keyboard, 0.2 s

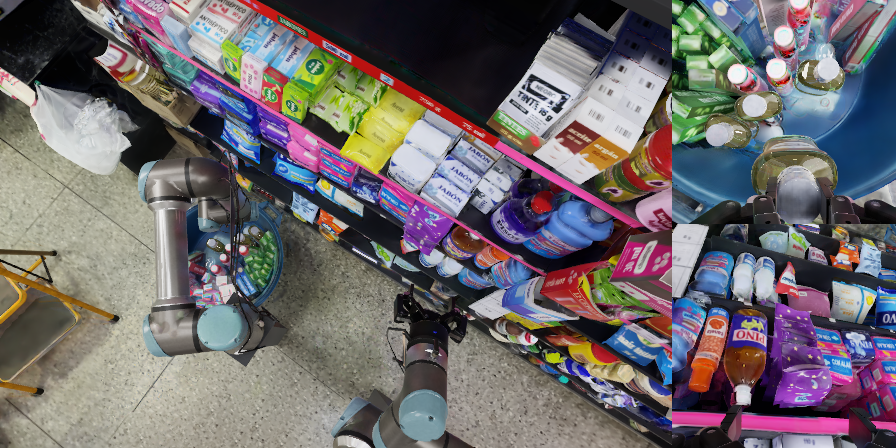R 208 979 90, 22 65 73, -95 -3 31, 88. L -481 1857 529, 0 100 0, -97 0 24, 35. Camera 2189, 0 97 24, 100 0 0

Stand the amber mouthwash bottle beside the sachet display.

R> a12 f1 w2 i1 q1 L> r12 x35
